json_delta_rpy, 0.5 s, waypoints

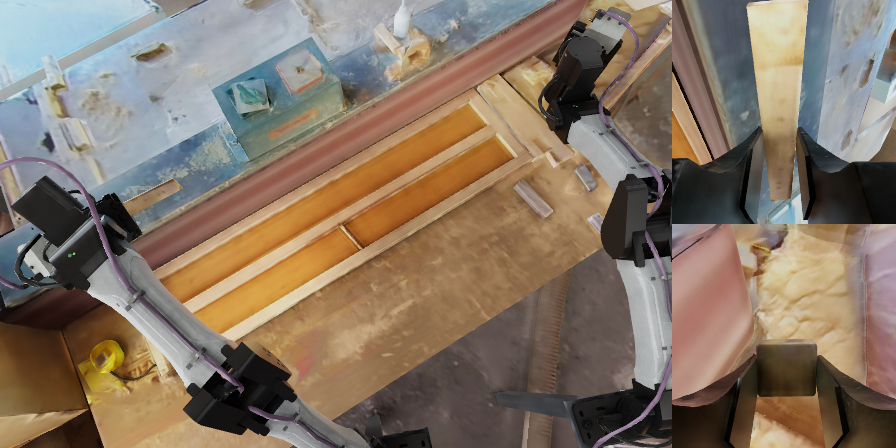R 709 -379 99, 71 -70 -7, -70 -71 -2, 44. L 476 575 217, 51 40 -76, 74 24 62, 26. Camera 135 205 899, 34 1 -94, -18 -98 -8

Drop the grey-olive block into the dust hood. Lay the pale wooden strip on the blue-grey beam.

{"right": {"position": {"x": -0.1, "y": -10.1, "z": -29.7}, "rotation": {"roll": 0.0, "pitch": 2.6, "yaw": -0.2}, "grip": 0.00}, "left": {"position": {"x": 14.0, "y": 14.6, "z": -21.4}, "rotation": {"roll": -0.3, "pitch": -2.4, "yaw": 1.0}, "grip": 0.00}}
